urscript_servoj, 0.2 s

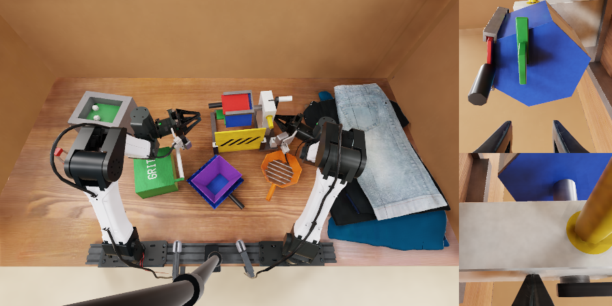R joints -17 131 55 74 -72 -91, 464 -227 108, 58 81 0, 1 -1 100, 0. L joints -6 121 52 66 64 96, 435 64 147, 37 -93 -1, 6 3 -100, 29. Camera -48 -50 805, 46 0 -89, 0 -100 0
servoj([-0.2956, 2.2871, 0.9579, 1.2915, -1.2589, -1.5805]) # right
rq_move(255) # right
servoj([-0.1124, 2.1172, 0.9126, 1.1561, 1.1239, 1.6780]) # left
rq_move(176) # left

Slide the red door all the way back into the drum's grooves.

servoj([-0.2461, 2.2909, 0.9484, 1.3217, -1.2678, -1.5710]) # right
servoj([-0.1119, 2.1055, 0.9013, 1.1653, 1.1153, 1.6798]) # left
rq_move(175) # left
